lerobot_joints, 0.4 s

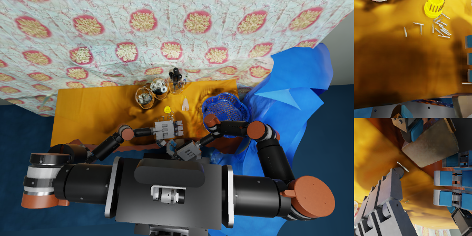R joints 166 -99 -50 60 -154 -50 -11, 251 -28 10, 73 30 -61, 28 -95 -14, 40, tips -99 -61 139, -112 -130 143, -71 -124 130, -45 -140 127. L joints -99 -82 -47 87 -63 -37 -104, 294 80 46, 17 36 -92, 71 -69 -15, 119, tips -105 42 146, -142 182 139, -113 199 138, -81 210 137. Camera 36 -15 1238, 31 2 -95, 7 -100 0
{"right_j1.pos": 165.5, "right_j2.pos": -98.7, "right_j3.pos": -50.3, "right_j4.pos": 59.5, "right_j5.pos": -154.4, "right_j6.pos": -50.1, "right_j7.pos": -11.2, "right_grip.pos": 28, "right_thumb_x.pos": -98.7, "right_thumb_y.pos": -60.8, "right_thumb_z.pos": 139.0, "right_index_x.pos": -111.7, "right_index_y.pos": -129.6, "right_index_z.pos": 142.6, "right_middle_x.pos": -71.4, "right_middle_y.pos": -124.5, "right_middle_z.pos": 130.3, "right_ring_x.pos": -45.4, "right_ring_y.pos": -140.2, "right_ring_z.pos": 126.6, "left_j1.pos": -98.5, "left_j2.pos": -81.7, "left_j3.pos": -47.5, "left_j4.pos": 87.1, "left_j5.pos": -62.9, "left_j6.pos": -37.4, "left_j7.pos": -103.8, "left_grip.pos": 82, "left_thumb_x.pos": -104.8, "left_thumb_y.pos": 42.4, "left_thumb_z.pos": 145.5, "left_index_x.pos": -142.0, "left_index_y.pos": 182.2, "left_index_z.pos": 138.7, "left_middle_x.pos": -112.9, "left_middle_y.pos": 198.9, "left_middle_z.pos": 137.5, "left_ring_x.pos": -80.9, "left_ring_y.pos": 210.3, "left_ring_z.pos": 136.7}

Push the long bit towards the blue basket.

{"right_j1.pos": 165.5, "right_j2.pos": -98.6, "right_j3.pos": -49.9, "right_j4.pos": 59.8, "right_j5.pos": -154.8, "right_j6.pos": -49.9, "right_j7.pos": -11.0, "right_grip.pos": 27, "right_thumb_x.pos": -98.8, "right_thumb_y.pos": -60.9, "right_thumb_z.pos": 139.0, "right_index_x.pos": -112.1, "right_index_y.pos": -130.1, "right_index_z.pos": 142.7, "right_middle_x.pos": -71.8, "right_middle_y.pos": -125.1, "right_middle_z.pos": 130.6, "right_ring_x.pos": -45.5, "right_ring_y.pos": -140.3, "right_ring_z.pos": 126.7, "left_j1.pos": -97.9, "left_j2.pos": -81.0, "left_j3.pos": -47.6, "left_j4.pos": 88.2, "left_j5.pos": -62.4, "left_j6.pos": -37.2, "left_j7.pos": -104.7, "left_grip.pos": 82, "left_thumb_x.pos": -104.7, "left_thumb_y.pos": 42.6, "left_thumb_z.pos": 145.4, "left_index_x.pos": -142.0, "left_index_y.pos": 182.1, "left_index_z.pos": 138.8, "left_middle_x.pos": -112.7, "left_middle_y.pos": 198.6, "left_middle_z.pos": 137.6, "left_ring_x.pos": -80.7, "left_ring_y.pos": 210.1, "left_ring_z.pos": 136.7}
